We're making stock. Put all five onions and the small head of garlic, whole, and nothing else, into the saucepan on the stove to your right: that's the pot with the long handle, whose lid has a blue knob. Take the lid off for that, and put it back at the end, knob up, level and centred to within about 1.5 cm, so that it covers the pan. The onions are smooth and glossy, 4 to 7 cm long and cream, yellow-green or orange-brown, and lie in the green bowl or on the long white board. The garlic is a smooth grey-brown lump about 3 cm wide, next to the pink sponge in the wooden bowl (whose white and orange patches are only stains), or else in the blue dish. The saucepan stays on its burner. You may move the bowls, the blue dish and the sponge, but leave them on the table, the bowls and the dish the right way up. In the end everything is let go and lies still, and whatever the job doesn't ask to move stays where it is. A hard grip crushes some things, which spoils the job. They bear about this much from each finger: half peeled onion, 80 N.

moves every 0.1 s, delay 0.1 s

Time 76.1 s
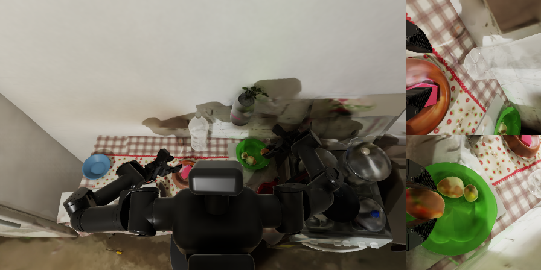C561 R588831401445583507546523586044e615741319 L459823384550570552572500430055e384732295

R519478510505518500490
R519478509504517500490
R520478510504517499490
R519477511505517499490
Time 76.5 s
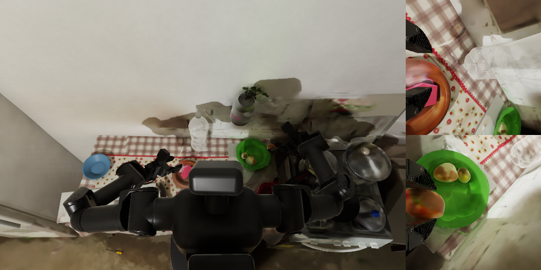C561 R597822405452583528570517569044e622738309 L459823384550570552572500430055e384732295

R519478511505517499490
R519478510504518499490
R519478510504518500490
R519477510505517500490
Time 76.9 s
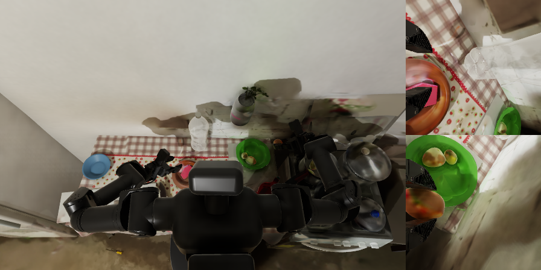C561 R606814409463582544586513549044e624737303 L459823384550570552572500430055e384732295

R520478508505518499490
R520478507504518499490e492514487
R520479505504518500490e489517489
R521478505504518500490
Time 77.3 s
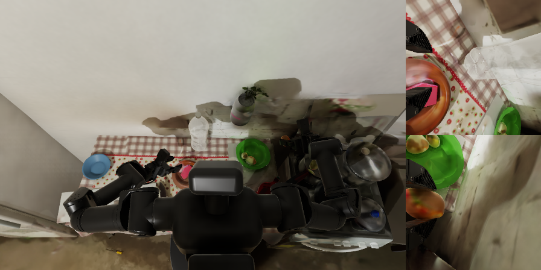C561 R614808411476580555595509529044e623740298 L459823384550570552572500430055e384732295

R523479502503518500490
R523478501503518500490
R525479497503518500490
R527480494502518499490
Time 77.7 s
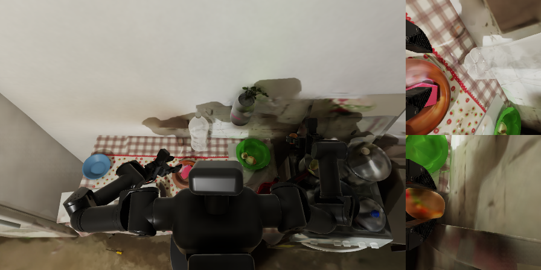C561 R625801410494579561600507500044e617748296 L459823384550570552572500430055e384732295

R528483489501518500490
R526484486501517501490
R526487482500515500490e492507497
R525490480499513500490e496503495
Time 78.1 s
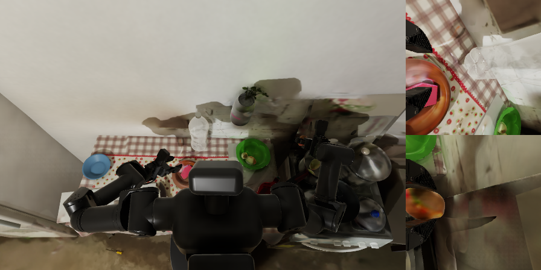C561 R635798404508580560597507478044e611753295 L459823384550570552572500430055e384732295

R526494475498512500490
R524496474498512501490
R523498475497512501490
R522498476497512502490e504497495
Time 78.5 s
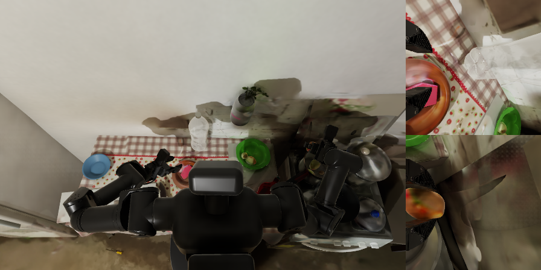C561 R646797392519583552591505459044e609755293 L459823384550570552572500430055e384732295

R522504475496512502490
R525509473494512502490
R518515476494511504490e504497498
R518518477493511504490
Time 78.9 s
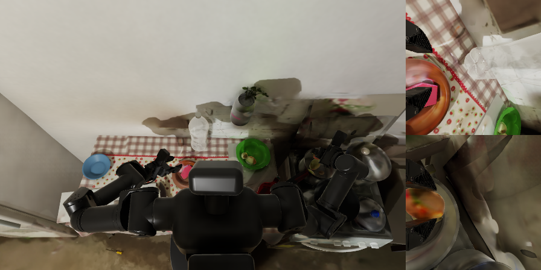C561 R654801382524588542583504444044e609755293 L459823384550570552572500430055e384732295

R513524479492511504490
R508525485493510505490
R503515494497505504490e508494496
R503512496497504503490e513490491
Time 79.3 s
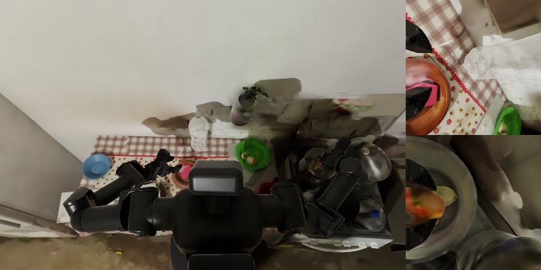C561 R657811375523592530575503434044e610755294 L459823384550570552572500430055e384732295

R507516490495504501490
R503519491495504502490
R502511496498503502490
R502508501e511491492
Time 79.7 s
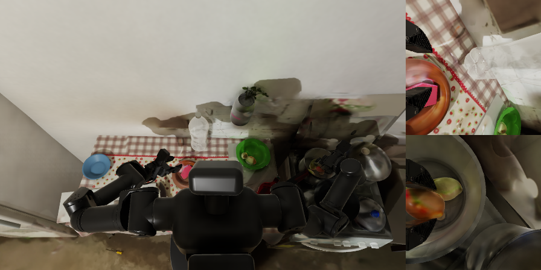C561 R659817371523595523571500430044e613752292 L459823384550570552572500430055e384732295

R502507502500501500490e513488489
R502509496
R500508498
R501505501500501501490
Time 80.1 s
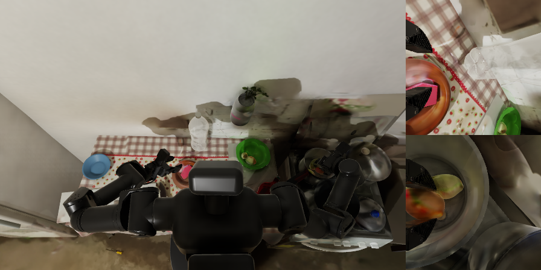C561 R660821370523595522571500429044e616750289 L459823384550570552572500430055e384732295

R501505502e508493497
R501505503e508492496
R502503499
R500501500500500500514
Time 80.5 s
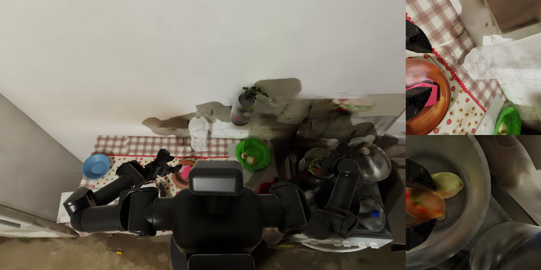C561 R660823370522595522570500428044e617748288 L459823384550570552572500430055e384732295

R501497503500500500513
R500497503500500500512
R500497504501500500505
R500498503
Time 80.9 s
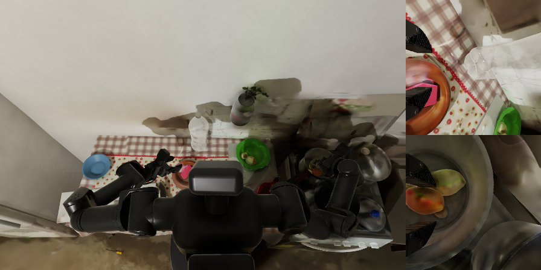C561 R660823370522595521570500428056e617748289 L459823384550570552572500430055e384732295

R500499502
hold
hold
hold
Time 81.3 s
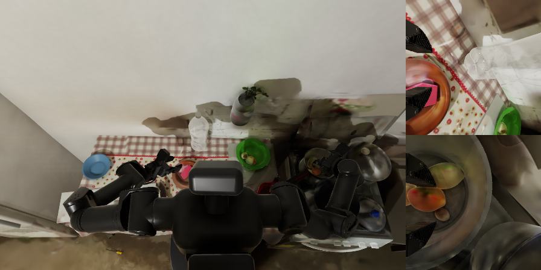C561 R660823370522595521570500428056e617748289 L459823384550570552572500430055e384732295

hold
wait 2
R499488501
R499478501500499500500
R494470506503496499500
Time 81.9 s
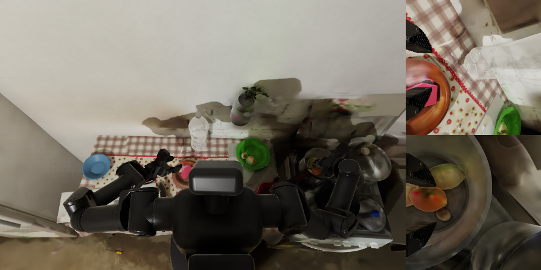C561 R659819370522595521570500429056e618748288 L459823384550570552572500430055e384732295

R490468508504494498500e508491488
R483471509505492498500e509489484
R481475508504490498500
R475480509504489499500
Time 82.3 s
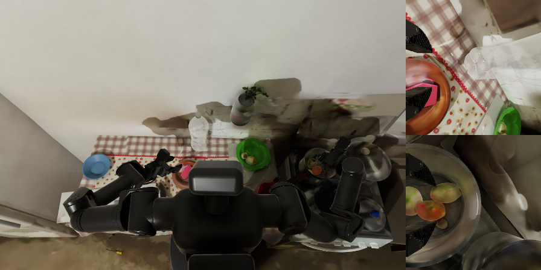C561 R653807375520593530577504437056e620745284 L459823384550570552572500430055e384732295

R473481510504490498500
R469485510504490499505e504494489
R468488510504490499505e505492489
R468491508502490498507
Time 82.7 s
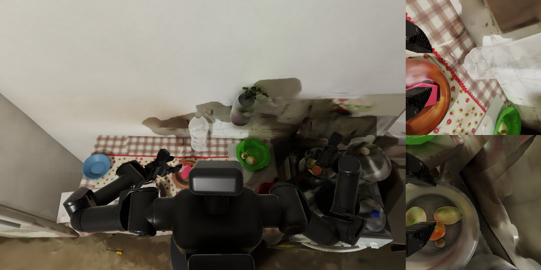C561 R641800379517590539585506448059e620745282 L459823384550570552572500430055e384732295

R465493508502491499505
R465495509502491500506
R464498509502491500500e501499499
R464503508502491501506e501499499
